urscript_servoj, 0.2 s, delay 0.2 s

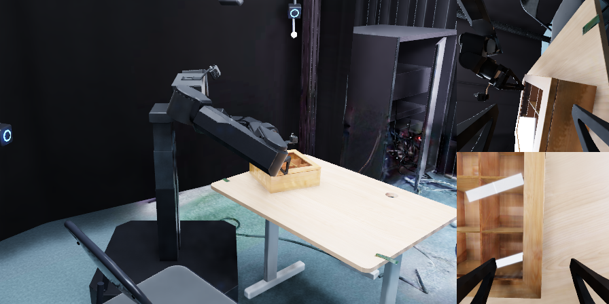R joints -66 32 93 -128 -65 -76 70, 472 -94 103, 32 12 -94, 35 -94 0, 85. L joints 4 -46 -19 112 -48 -24 66, 387 144 114, -10 -98 -17, -24 19 -95, 85. Torso joints 180. Base. Camera 254 -1773 785, 0 94 -34, 100 -1 0
servoj([-1.1576, 0.5638, 1.6218, -2.2351, -1.1267, -1.3204, 1.2224]) # right
rq_move(38) # right
servoj([0.0665, -0.8076, -0.3333, 1.9591, -0.8374, -0.4108, 1.1515]) # left
rq_move(38) # left
set_torso([0.180])
set_base([0.000, 0.000, 0.0000])

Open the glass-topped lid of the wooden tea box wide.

servoj([-1.1233, 0.5599, 1.6185, -2.2218, -1.1149, -1.3341, 1.1958]) # right
rq_move(237) # right
servoj([0.0975, -0.8078, -0.3506, 1.9481, -0.8374, -0.4162, 1.1838]) # left
rq_move(142) # left
